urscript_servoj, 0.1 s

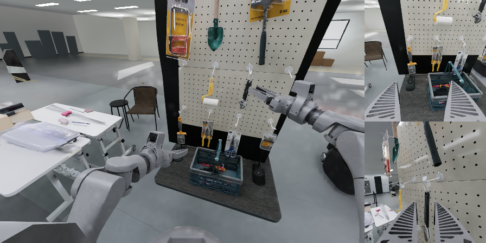R joints -78 -21 25 -110 27 -33 40, 433 -304 613, 89 45 9, 46 -89 -7, 42. L joints 99 8 10 -144 -3 63 -8, 300 71 376, 83 -33 -44, -36 -93 2, 119. Base. Camera -231 23 821, 87 1 -50, 1 -100 0
servoj([-1.3580, -0.3727, 0.4398, -1.9250, 0.4772, -0.5734, 0.6999]) # right
rq_move(165) # right
servoj([1.7287, 0.1412, 0.1790, -2.5057, -0.0594, 1.1061, -0.1397]) # left
rq_move(1) # left
set_base([0.000, 0.000, 0.0000])

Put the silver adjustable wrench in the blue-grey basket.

servoj([-1.3370, -0.3784, 0.4334, -1.8952, 0.4772, -0.5484, 0.7116]) # right
rq_move(161) # right
rq_move(2) # left
set_base([0.000, 0.000, -0.0003])
